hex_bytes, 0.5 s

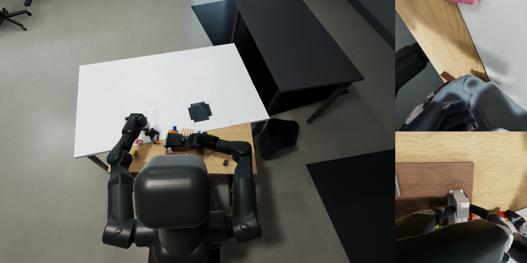R -146 1065 461, -23 97 -2, -97 -23 4, 16, tips -22 109 163, -23 146 180, -27 98 112, -46 102 113, -63 103 107. L -236 1099 511, 45 52 -72, 28 69 67, 21, tips 47 112 158, 49 157 162, 42 111 103, 62 113 95, 77 117 89. Camera 1125, 1 88 47, 100 -2 0

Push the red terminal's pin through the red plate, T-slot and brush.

800800800800800800FFF80080080080080080080080080080080080080080080078D81C83980681E80DFFF800800800800800800800800800800800800800800800
